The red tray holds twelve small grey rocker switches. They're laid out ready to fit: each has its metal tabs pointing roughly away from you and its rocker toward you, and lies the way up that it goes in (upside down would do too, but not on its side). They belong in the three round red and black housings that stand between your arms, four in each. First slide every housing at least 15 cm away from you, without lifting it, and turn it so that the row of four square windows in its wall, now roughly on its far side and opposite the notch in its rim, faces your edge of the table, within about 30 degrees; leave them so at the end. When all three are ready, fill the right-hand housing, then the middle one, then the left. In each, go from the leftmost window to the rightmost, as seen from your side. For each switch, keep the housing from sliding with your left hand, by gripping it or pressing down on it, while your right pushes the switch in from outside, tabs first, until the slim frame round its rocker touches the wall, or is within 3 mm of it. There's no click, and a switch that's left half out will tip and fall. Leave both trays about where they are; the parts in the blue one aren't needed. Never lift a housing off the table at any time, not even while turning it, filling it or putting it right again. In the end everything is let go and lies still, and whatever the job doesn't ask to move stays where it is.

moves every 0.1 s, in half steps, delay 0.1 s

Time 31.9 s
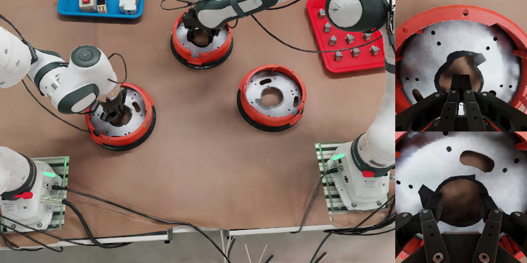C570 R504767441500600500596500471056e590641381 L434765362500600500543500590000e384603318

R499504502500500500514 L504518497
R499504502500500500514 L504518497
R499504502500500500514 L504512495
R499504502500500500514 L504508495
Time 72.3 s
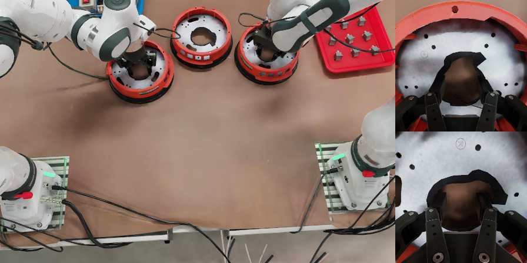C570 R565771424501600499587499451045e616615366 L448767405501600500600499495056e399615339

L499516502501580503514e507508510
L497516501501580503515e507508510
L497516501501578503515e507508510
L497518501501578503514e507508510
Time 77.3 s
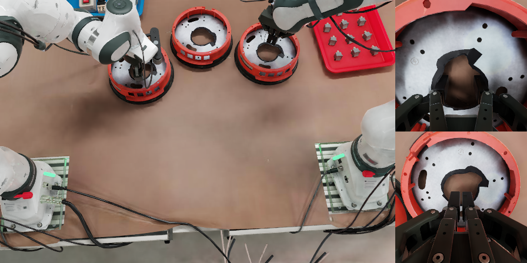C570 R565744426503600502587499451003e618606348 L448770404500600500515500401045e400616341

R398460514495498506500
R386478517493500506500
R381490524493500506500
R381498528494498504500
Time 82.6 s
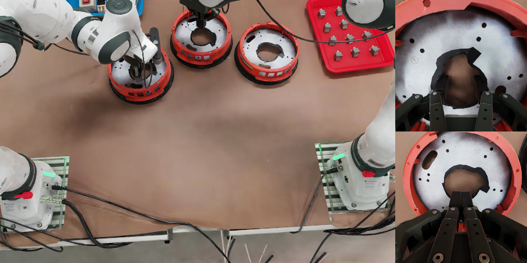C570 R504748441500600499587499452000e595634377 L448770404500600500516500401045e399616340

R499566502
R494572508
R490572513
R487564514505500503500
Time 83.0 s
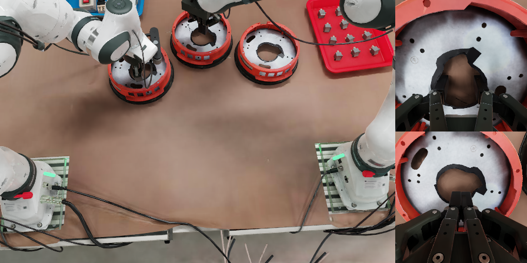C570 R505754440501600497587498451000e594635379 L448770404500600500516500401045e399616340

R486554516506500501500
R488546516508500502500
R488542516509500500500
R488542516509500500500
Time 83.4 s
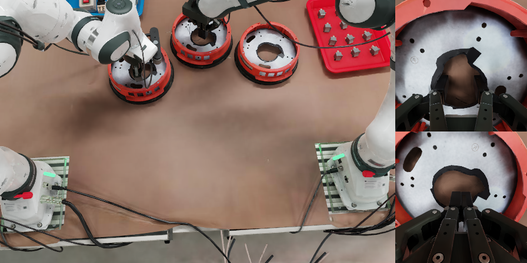C570 R505759439500600496587498451000e594637380 L448770404500600500516500401045e399616340

R488544516509498500500
R488544516509498500500
R489544519509498500500
R489540519509498500500
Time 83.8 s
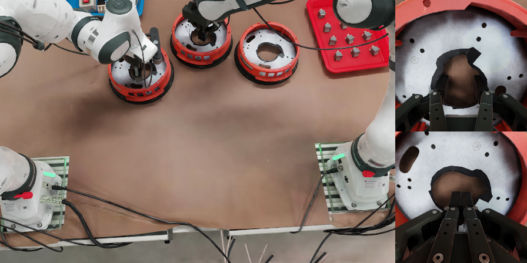C570 R505762439500600496587498451000e593639381 L448770404500600500516500401045e399616340

R489540519510498498500
R489540519510498498500
R488538521512498499500
R487532523512498499500
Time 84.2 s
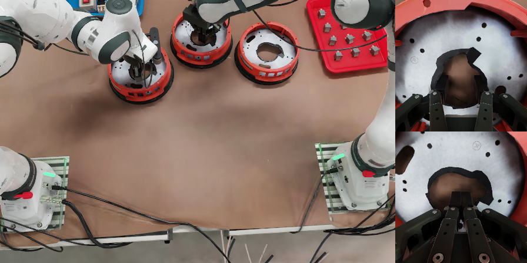C570 R505765439500600495587498451000e593640381 L448770404500600500516500401045e399616340

R487528523511500501500
R488524521509500500500
R490522522510500498500
R491522520510500498500
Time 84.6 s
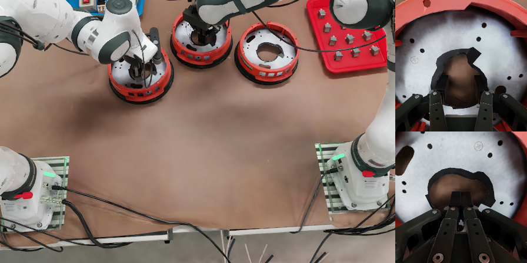C570 R505766439500600496587498451000e592640381 L448770404500600500516500401045e399616340

R490520517509500500500
R488516512
R491508509
R497500507
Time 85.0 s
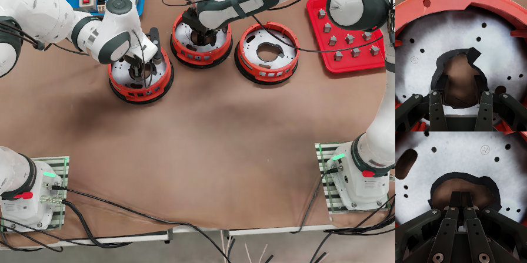C570 R504769441500600500588500452000e591642382 L448770404500600500516500401045e399616340

R499496506
R501496503
R503496499
R504498495
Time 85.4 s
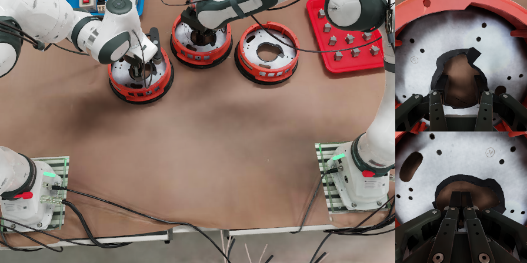C570 R503769442499600500587501451000e591643382 L448770404500600500516500401045e399616340

R504500495
R504500495
R504500495
R504500495
R504500495
R504500495
R504500495
R504500495
R504498495
R504498497
R503496499
R503496499
R503502499500500500540
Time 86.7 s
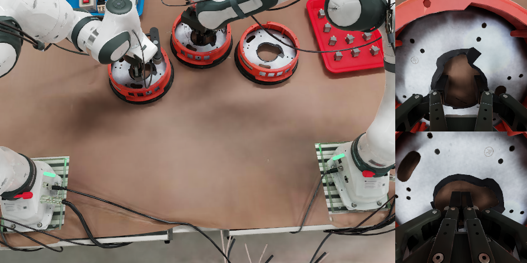C570 R503769441500600500587500451000e591643382 L448770404500600500516500401045e399616340

R501508498500500500540
R500508500500500500540
R500506500500500500540
R499504502500500500540
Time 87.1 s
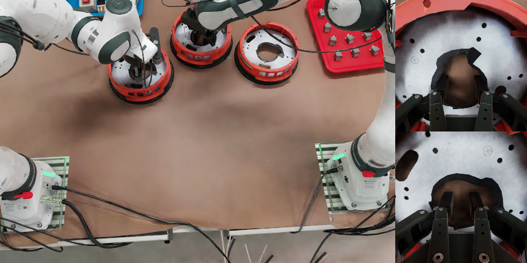C570 R504769441500600500587500451043e591643382 L448770404500600500516500401045e399616340

R498504504500500500533
R498504504500500500521
R498504504500500500514
R498504504500500500514
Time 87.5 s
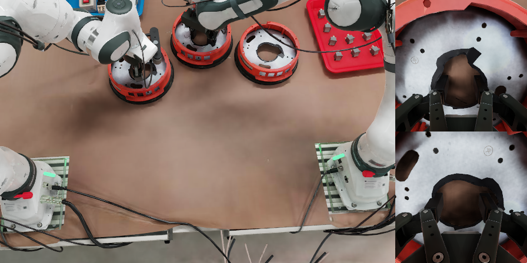C570 R504769441500600500587500452056e591643382 L448770404500600500516500401045e399616340

R498504504500500500514
R498504504500494500514e499504502
R499506502500480500514e497504501
R499506502500460500514e497504501
R500506500500444500514e497504501
R500508500500440500514e497504501
R500508500500450500514e497504501
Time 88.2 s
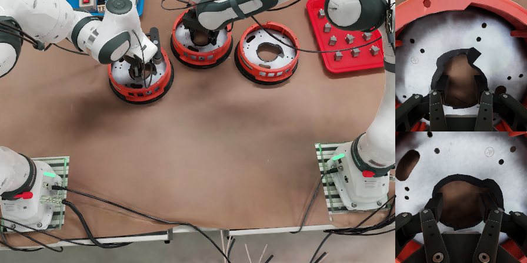C570 R504769441500600500595500470056e591643382 L448770404500600500516500401045e399616340

R498506499500466500514e497504501
R498506499500478500514
R498506499500486500514
R498506499500490500514
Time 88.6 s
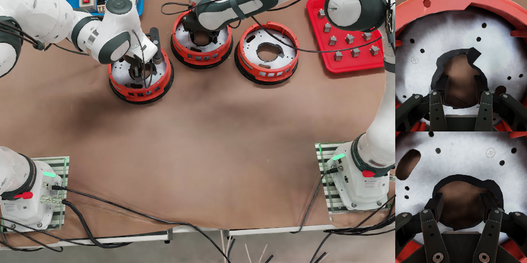C570 R504769441500600500598500481056e591643382 L448770404500600500516500401045e399616340

R498506499500492500514
R498506499500492500514
R498506499500494500514
R498506499500496500514
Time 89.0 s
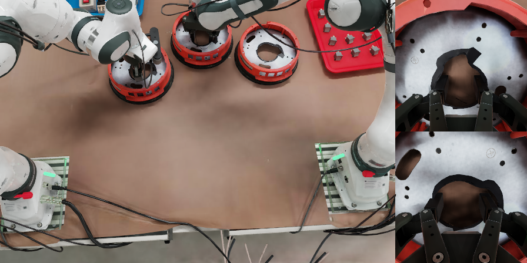C570 R504770441500600500599500483056e591643382 L448770404500600500516500401045e399616340

R498506499500498500514
R498506499500498500514
R498506499500500500514
R500500500500500500489
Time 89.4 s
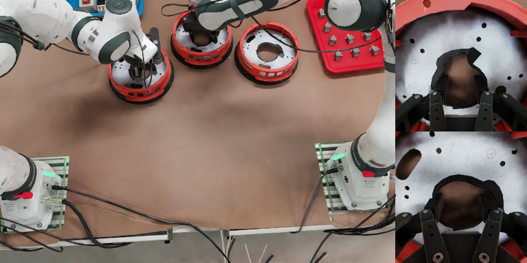C570 R504770441500600500599500485056e591643382 L448770404500600500516500401045e399616340

R500494500500500500489
R500494500500500500489
R500494500500502500490
R502492501
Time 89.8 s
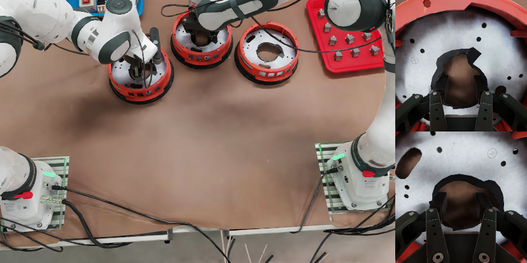C570 R504770441500600500599500486045e591643382 L448770404500600500516500401045e399616340

R501492503
R500500500500500500500
hold
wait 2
R499496502
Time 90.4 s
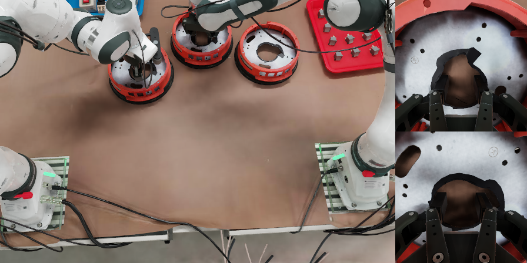C570 R504770440501600500599499487045e590643382 L448770404500600500516500401045e399616340

R499496502
R499496502
R499480502 L500484500
R499464502 L500468500
R499448502 L500454500
R501436498 L501438498
R503422495 L498422495499500502489
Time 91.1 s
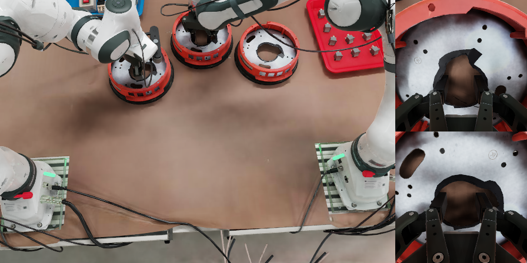C570 R503767442500600501599500487045e591641381 L448767405500600501516501401045e398615339

R503412493 L494408493499500502489
R504388491497502501495 L493382492499500502469
R508366488495502502495 L493360490499500502479
R525372485494500504494 L503366493498490504470
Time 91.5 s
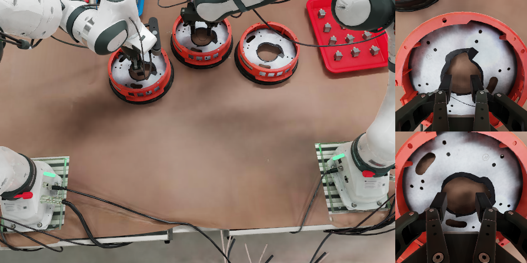C570 R503754443502600503599499487040e593636378 L449755405501600500516500401016e393611334

R543386483491498505500 L515380496497482505487
R571428480489494504500 L526418501497472507488
R593464475489492504500 L535452505496466509500
R604488471489492504500 L539476507495464511500
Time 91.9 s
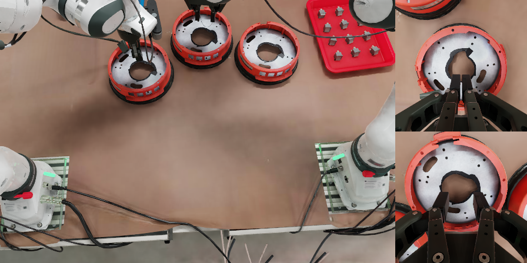C570 R510740444502600502599499490039e599628375 L453740406501600499525499403000e389607328

R605498470489490504500 L541492511495464511500
R600498470493490506500 L543500516495462511500
R598496471493490506500 L546506519495462511500
R596492470494490508500 L548508520493462510500
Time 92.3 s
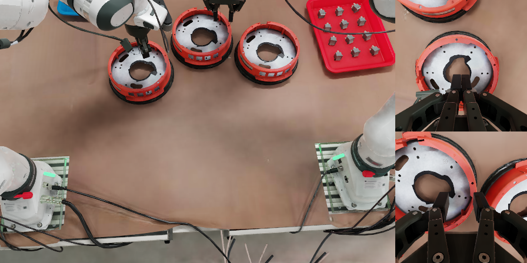C570 R526742444503600499600497496039e606622372 L458738406499600497542498409000e392608330

R597490473494490508500 L550508521493460510500
R596490474494492508500 L551506519491460509500
R596490474497492507500 L551504519491460509500
R596492474497492507500 L551504518491460509500
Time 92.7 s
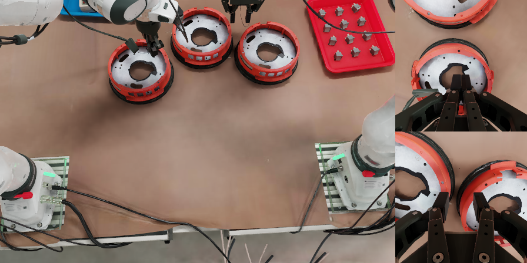C570 R541742443503600497600497502039e612617368 L465739408498600494557496418000e397612334

R592492474497492507500 L549502518491460509500
R593492475497490507500 L551502518491460509500
R592492477497490507500 L551502519492460507500
R592492479497492507500 L551504519492460507500
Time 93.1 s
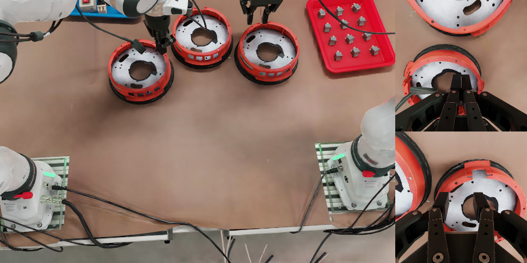C570 R558743442504600495600497509039e618613364 L473739411498599489573494432000e402616338

R591492481498492508500 L549504518492460507500
R591492481499492506500 L550504517492460507500
R590490483499492506500 L550502517492460507500
R592490483499492506500 L550502517490460507500
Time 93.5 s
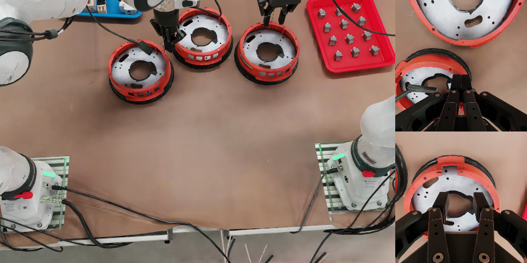C570 R570744441504600493599497514039e621611360 L479739412500599486583492444000e405620341

R594490484499492506500 L550502517490460507500
R593492486499492506500 L549502518490460507500
R591492485499492506500 L549504518492460507500
R590492487501492507500 L551504518492460507500
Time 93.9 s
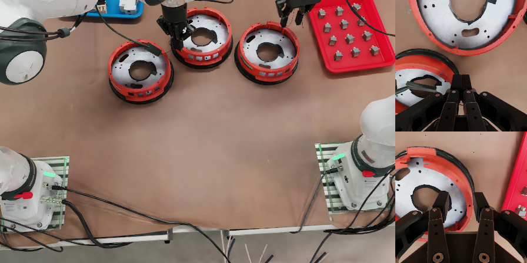C570 R585744441505599491598497520039e624609357 L485739414503598482591490461000e409624344

R588492486501492507500 L550504517492462507500
R588492486501492507500 L550504515490460507500
R590492487501492507500 L550502517490460507500
R587492488501492507500 L550502517491460505500
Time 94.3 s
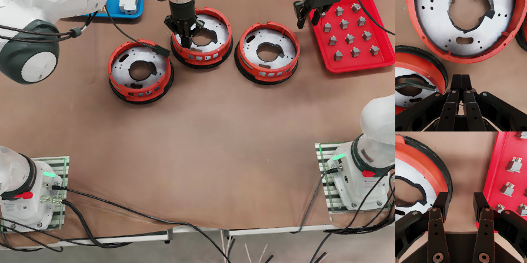C570 R600745440505599490597498526039e627607354 L493739416506598479597489478000e412629347

R587494488501492507500 L549502518491460505500
R587494490502492505500 L550504517491460505500
R585494489502492505500 L548504516491460505500
R587494490502492505500 L548504516491460505500
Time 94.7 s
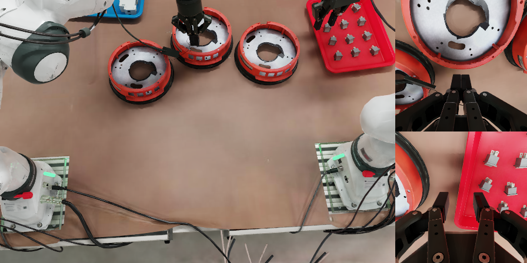C570 R615745440505599488595498531039e629607353 L500739418512597477599487497000e415633349

R588494491502492505500 L548504516491460505500
R587494492503492504500 L548502516491462505500
R589494493503492504500 L549502514491462505500
R591494494504490502500 L549502514492460503500
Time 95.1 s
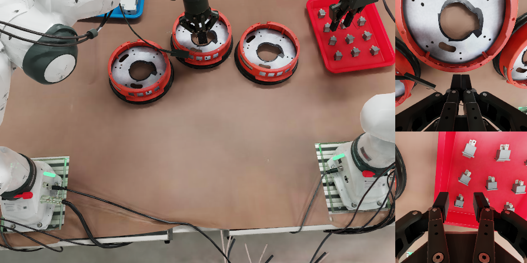C570 R628746439505599487593500536039e632607352 L507739420517596476598486515000e417637351

R594494493504490502500 L549504514492460503500
R585508493504490500500 L556504517493456501500
R576520494504490500500 L564506523491450500500
R548542496504492500500 L571506527492446498500
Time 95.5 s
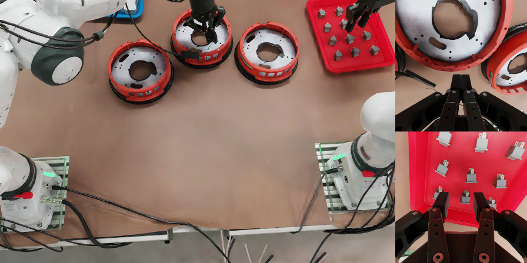C570 R642747439505599487592501540039e634607352 L514739422523594476593486535000e419641353

R525558498 L575508529492444498500
R508552502 L577510529495442497500
R500538504 L578508528495442497500
R502520505 L576508527495442496500
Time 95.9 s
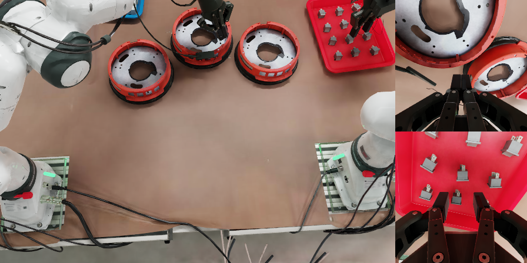C570 R644753438505599487591501542039e636608354 L524740425533592480579485559000e422645353

R503508508 L576506527495442496500
R505502509 L574506526495442496500
R504502506 L574506526494442495500
R504502502 L574506526496442494500
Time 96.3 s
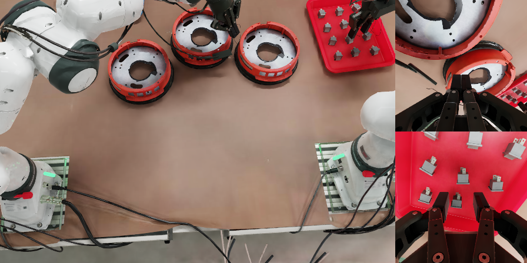C570 R644754439505599488591500543039e636608356 L534740428541591489559483579000e425649352

L576506527496442494500
L576506527496442494500
L575506524497444492500
L557506520498458495500
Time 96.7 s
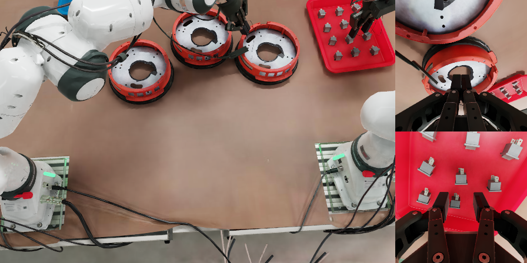C570 R645754439505599489591500542039e636608356 L544740431546589500534483592000e429653350

L551508518500464496500
L544508519500466496500
L542506520500468496500
L533512513499476497500
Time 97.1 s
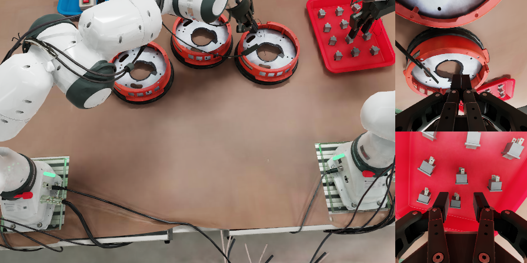C570 R645754438505599489591500542039e636608356 L551741433548587508517482597000e432658348

L526518510498484499500
L520522509498488499500
L515524509500490500500
L514524509500490500500
